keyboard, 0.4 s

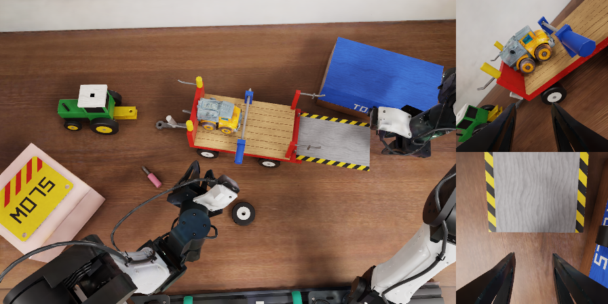R 367 799 330, -34 94 4, 16 2 99, 41. L -55 782 260, 12 24 96, 70 67 -26, 39. Camera 898, 0 93 36, 100 0 0

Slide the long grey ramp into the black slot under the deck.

R> x1 L> a40 f4 w5 k6 q3 l12
